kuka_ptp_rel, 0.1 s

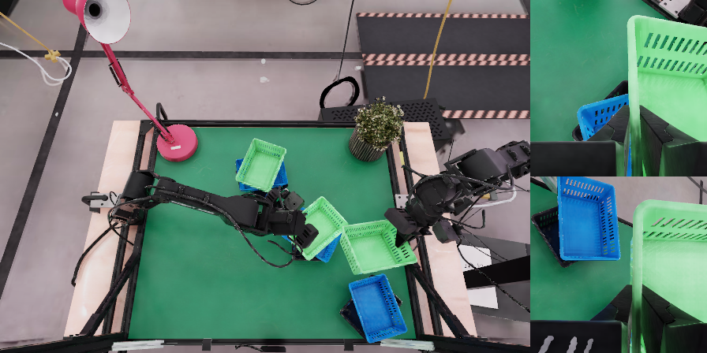R joints 24 50 70 -72 -21 -76, -135 -299 286, -56 38 -73, -13 83 54, 2. L joints -11 120 100 -31 -28 -45, -33 -86 169, 34 -65 -68, -76 -62 21, 4. Camera -289 19 1048, 39 0 -92, 1 -100 0

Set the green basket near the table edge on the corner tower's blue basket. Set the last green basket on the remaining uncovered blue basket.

R: PTP_REL {A1 8.46, A2 2.34, A3 1.11, A4 0.75, A5 3.20, A6 4.77}
R: GRIP(0.0)
L: PTP_REL {A1 -0.03, A2 0.11, A3 0.10, A4 -0.01, A5 -0.05, A6 -0.01}
L: GRIP(0.0)
